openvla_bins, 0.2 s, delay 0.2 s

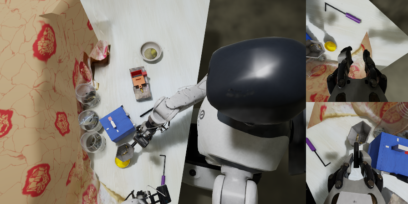R -78 194 1060, -57 68 46, -74 -67 7, 17. L -31 434 919, 17 22 96, 32 91 -26, 32. Camera 1206, 0 -27 -96

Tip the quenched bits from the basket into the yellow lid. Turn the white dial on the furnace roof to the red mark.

123 130 129 132 120 130 0 128 128 128 128 128 128 69
